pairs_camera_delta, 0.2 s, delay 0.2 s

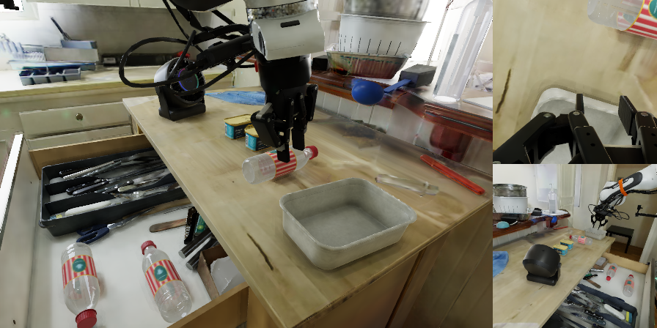R 73 -24 461, 16 82 55, 67 -50 55, 39. Camera 312, 4 -88 -47

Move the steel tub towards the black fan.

position x=-6 y=+35 z=-48 rotation rx=+1.3 ry=+9.2 rz=+6.9 grip=+1
